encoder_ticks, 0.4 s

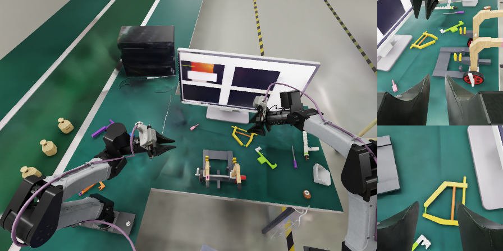R joints 25 128 105 -23 -45 -39, 461 -89 129, 15 85 -51, 99 -14 5, 49. L joints -15 64 22 40 55 14, 259 212 212, 35 -94 -2, -92 -33 -22, 19. Camera -141 80 869, 60 11 -79, 18 -98 0
2333,3504,3241,1790,1534,1601,49,1882,2773,2300,2499,2674,2212,19

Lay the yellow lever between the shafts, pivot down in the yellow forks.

2300,3583,3264,1842,1526,1620,49,1882,2773,2300,2499,2674,2212,19
